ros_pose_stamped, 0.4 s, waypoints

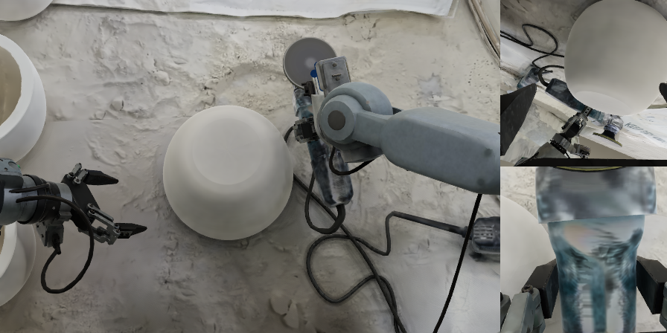R 483 -224 121, 26 1 -97, -2 -100 -2, 57. L 410 104 211, -5 -69 -72, 90 29 -34, 101. Camera 91 -2 1461, 26 -7 -96, -25 -97 0
right_pose: {position: {x: 0.4826, y: -0.2244, z: 0.1210}, orientation: {x: -0.991, y: 0.013, z: -0.132, w: 0.008}}
right_gripper: {position: 0.0572}
left_pose: {position: {x: 0.4102, y: 0.1041, z: 0.2115}, orientation: {x: 0.500, y: 0.783, z: -0.327, w: 0.175}}
left_gripper: {position: 0.1014}

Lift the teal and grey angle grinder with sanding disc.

right_pose: {position: {x: 0.4872, y: -0.3564, z: 0.0795}, orientation: {x: -0.991, y: 0.016, z: -0.130, w: 0.001}}
right_gripper: {position: 0.0170}
left_pose: {position: {x: 0.4100, y: 0.1041, z: 0.2113}, orientation: {x: 0.500, y: 0.783, z: -0.327, w: 0.175}}
